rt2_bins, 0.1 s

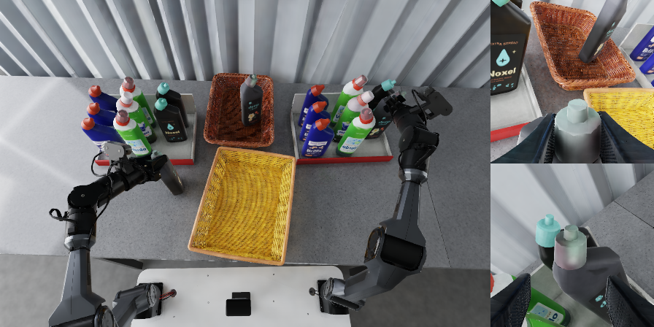R 497 -479 266, 84 -26 -48, -49 -75 -45, 56. L 353 227 230, 73 -51 -45, -38 -86 35, 31. Camera -4 -8 926, 44 -1 -90, -2 -100 1

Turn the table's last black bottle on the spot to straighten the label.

0 128 128 128 128 128 128 113 128 128 123 130 131 126 255
